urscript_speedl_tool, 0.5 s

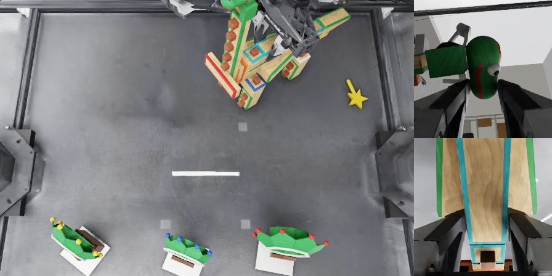R 119 665 384, -27 94 -20, 57 0 -82, 31. L 28 432 329, 81 -5 -58, -7 -100 -2, 24. Camera 806, 0 96 29, 100 0 0

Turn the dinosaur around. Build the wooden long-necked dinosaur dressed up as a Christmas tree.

speedl(in_tool([0.000, 0.000, 0.000, 0.00, 0.00, 0.00]), a=5) # right
rq_move(255) # right
speedl(in_tool([-0.002, -0.009, -0.001, 0.00, 0.00, 0.00]), a=5) # left
rq_move(255) # left
